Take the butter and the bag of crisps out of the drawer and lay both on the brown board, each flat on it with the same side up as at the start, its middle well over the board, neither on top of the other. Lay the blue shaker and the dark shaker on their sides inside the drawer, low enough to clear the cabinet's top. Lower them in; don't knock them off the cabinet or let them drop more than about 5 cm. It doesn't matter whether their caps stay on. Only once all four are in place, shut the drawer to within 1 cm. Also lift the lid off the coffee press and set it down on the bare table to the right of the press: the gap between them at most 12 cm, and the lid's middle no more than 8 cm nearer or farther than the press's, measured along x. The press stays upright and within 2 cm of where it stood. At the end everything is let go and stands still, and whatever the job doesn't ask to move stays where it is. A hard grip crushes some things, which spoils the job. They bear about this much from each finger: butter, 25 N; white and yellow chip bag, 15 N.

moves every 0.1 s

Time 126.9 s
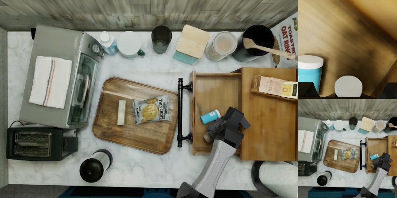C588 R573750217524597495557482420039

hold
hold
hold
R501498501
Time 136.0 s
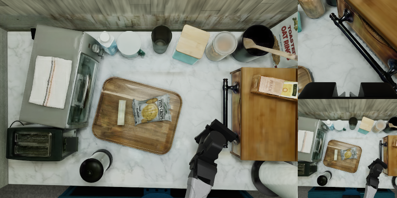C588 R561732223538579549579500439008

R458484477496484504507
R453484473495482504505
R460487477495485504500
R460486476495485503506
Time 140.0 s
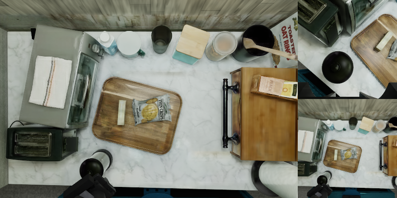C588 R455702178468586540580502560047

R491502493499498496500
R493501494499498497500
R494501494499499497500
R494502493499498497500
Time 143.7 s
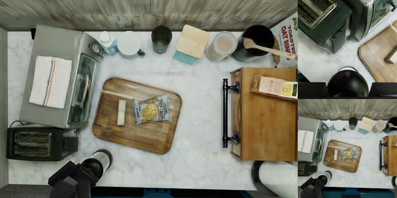C588 R440714185469588537576499565022

R500500499500500500487
R501500499500500500488
R501500499500500500493
R501500499500500500493
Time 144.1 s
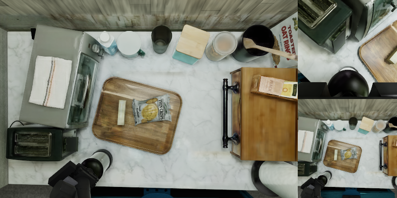C588 R440714185469587537576499565021

R501483499500500500493
R501465499
R501466500
R500474500
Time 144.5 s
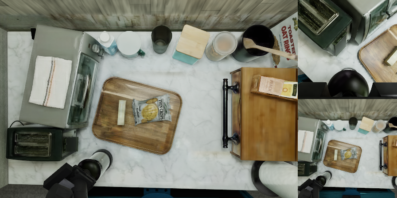C588 R439706186467586539576500565021

R504492496
R506500495497500496490
R504499497498500497490
R502498499
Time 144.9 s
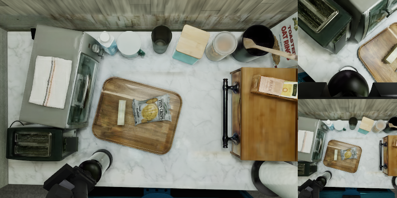C588 R440706184470588537576499565021

R500496500
R499495501
R499496501
hold
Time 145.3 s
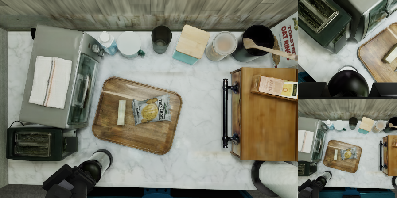C588 R440705185470588537576499565021

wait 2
R515500499500504500490
R530499498500507500490
R544499496500510500490
R537495496502509502490
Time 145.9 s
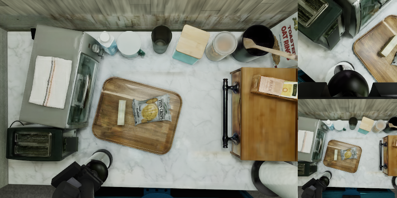C588 R448707185474589537580499561021

R536491495503509503490
R537492495503509503490
R545496496502511502490
R534497497501509501490
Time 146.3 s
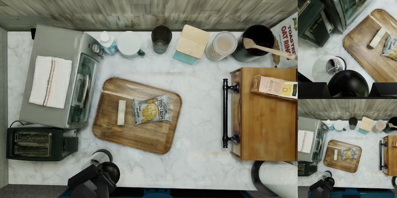C588 R460705184476588540585499552021

R533503496501509501490
R534510494501509501490
R541516494501511501490
R533523496502509502490
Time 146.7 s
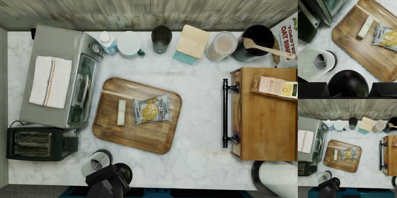C588 R472710182482590541590498543021

R518529500504506503490
R508538502504505503490
R502541506504504503490
R500540509506505504490
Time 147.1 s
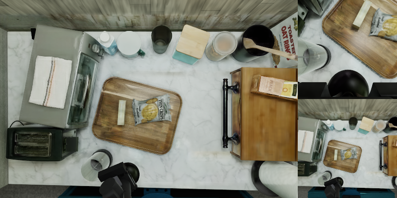C588 R477722179486591539592498540021

R498538510507505505490
R497522511508505505490
R497522512508505505490
R497526513509506505490
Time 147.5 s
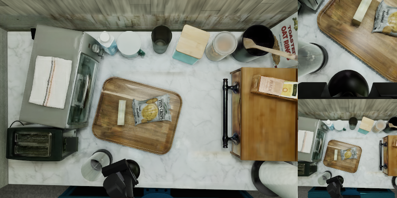C588 R477734180485590540592498538021

R499535509507506504490
R500528507505506503490
R498521509506505504490
R496517512507505504490
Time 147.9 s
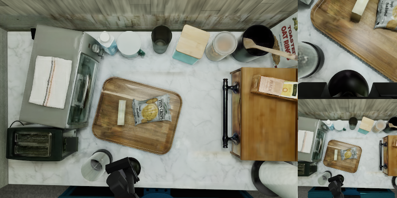C588 R477744180485590542593498536021

R498520509505505503490
R500521506503505502490
R500518505503504502490
R500514505503504502490
